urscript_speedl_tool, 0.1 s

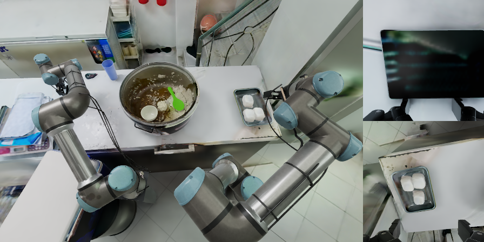R 441 659 477, 5 88 47, -100 0 9, 87. L -844 1083 817, -10 99 -3, 25 -1 -97, 67. Camera 1090, 2 88 47, 100 -2 0

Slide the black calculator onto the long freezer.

speedl(in_tool([0.000, 0.000, 0.000, 0.00, 0.00, 0.00]), a=5) # right
rq_move(1) # right
speedl(in_tool([0.059, -0.003, -0.005, 0.02, 0.03, 0.12]), a=5) # left
rq_move(63) # left
